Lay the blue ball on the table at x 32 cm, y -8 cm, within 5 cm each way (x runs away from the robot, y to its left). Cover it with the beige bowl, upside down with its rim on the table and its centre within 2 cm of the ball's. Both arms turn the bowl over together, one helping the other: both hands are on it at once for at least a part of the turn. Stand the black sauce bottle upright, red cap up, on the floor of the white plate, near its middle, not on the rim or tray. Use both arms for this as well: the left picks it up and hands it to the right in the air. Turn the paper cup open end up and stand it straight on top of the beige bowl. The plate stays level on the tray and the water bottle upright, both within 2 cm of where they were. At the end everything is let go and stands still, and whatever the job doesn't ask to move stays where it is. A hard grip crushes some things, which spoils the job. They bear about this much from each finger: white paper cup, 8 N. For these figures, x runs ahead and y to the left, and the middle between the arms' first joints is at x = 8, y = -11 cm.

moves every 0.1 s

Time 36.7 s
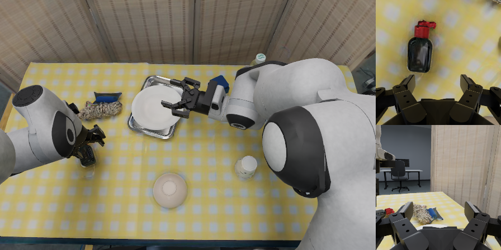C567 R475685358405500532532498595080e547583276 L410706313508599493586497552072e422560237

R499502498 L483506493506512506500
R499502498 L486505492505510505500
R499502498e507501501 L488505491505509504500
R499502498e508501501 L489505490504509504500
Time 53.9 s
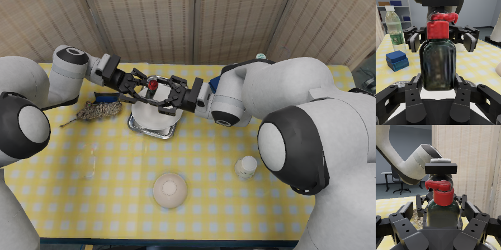C567 R463684360405499531531501595080e546585278 L461697363590531470469500405047e403606286

R492504510 L500501497
R493504509 L500501497
R495503508 L500501497
R497503507 L500501498
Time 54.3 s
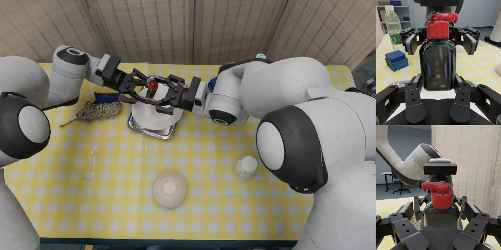C567 R461684361405499531531501595080e546586279 L461697363590531470469499405047e403606286

R498503506 L499500498
R499503506
R499504506
R499503505
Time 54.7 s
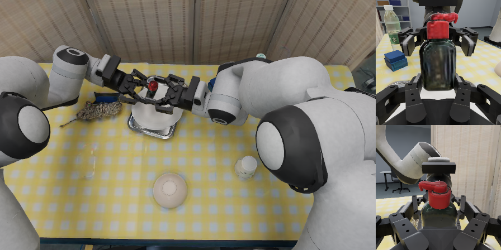C567 R461685362405500532532500595080e545586279 L461697363590531470469499405047e403606286

R499502504
R500501502
R501501502
hold
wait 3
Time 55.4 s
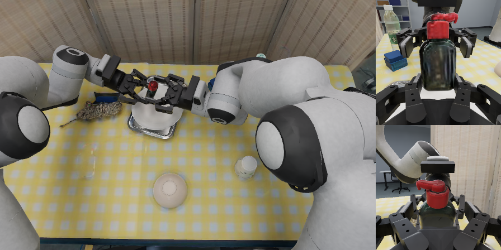C567 R461685362405500532532500595080e546587279 L461697362590531470469499405047e403605286

R500500501500500500460
R500500501500500500460
R500500500500500500460
R500500500500500500460
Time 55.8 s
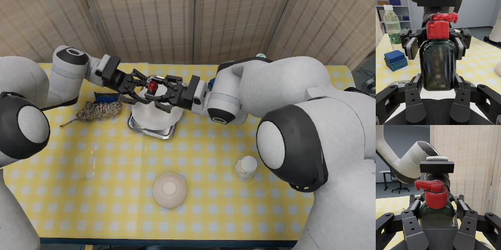C567 R461685362405500532532500595053e546587279 L461697363590532470469499405047e403605286

R500500500500500500460
R500500501500500500460
R501500501500500500460 L502500499
R501500501500500500460 L502500499
